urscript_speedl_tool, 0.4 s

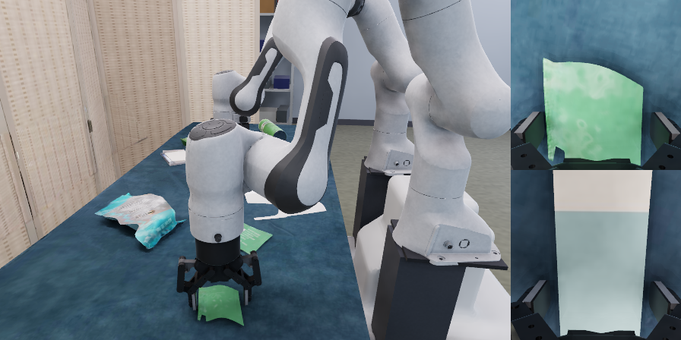R -105 459 1203, 0 100 0, 19 0 -98, 79. L -64 460 494, -1 100 1, 99 0 13, 85. Camera 469, 0 38 93, 100 0 0

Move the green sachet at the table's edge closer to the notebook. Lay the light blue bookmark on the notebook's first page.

speedl(in_tool([0.000, 0.000, 0.000, 0.00, 0.00, 0.00]), a=5) # right
rq_move(17) # right
speedl(in_tool([-0.001, -0.001, -0.002, 0.00, 0.00, 0.00]), a=5) # left
rq_move(0) # left
